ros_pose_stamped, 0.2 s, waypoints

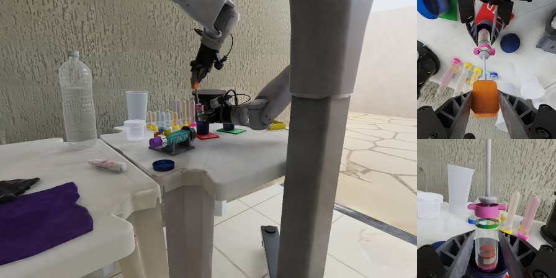R 471 13 81, 95 29 -10, 31 -94 16, 28. L 478 37 213, 53 4 -84, -32 93 -16, 32. Camera -316 613 254, 75 -61 -27, -63 -78 -1
right_pose: {position: {x: 0.4705, y: 0.0130, z: 0.0809}, orientation: {x: -0.721, y: -0.168, z: -0.670, w: 0.047}}
right_gripper: {position: 0.0279}
left_pose: {position: {x: 0.4784, y: 0.0369, z: 0.2131}, orientation: {x: -0.181, y: 0.943, z: -0.031, w: 0.277}}
left_gripper: {position: 0.0318}

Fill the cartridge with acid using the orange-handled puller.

right_pose: {position: {x: 0.4706, y: 0.0130, z: 0.0810}, orientation: {x: -0.722, y: -0.169, z: -0.669, w: 0.048}}
right_gripper: {position: 0.0000}
left_pose: {position: {x: 0.4768, y: 0.0351, z: 0.2036}, orientation: {x: -0.180, y: 0.943, z: -0.031, w: 0.277}}
left_gripper: {position: 0.0000}
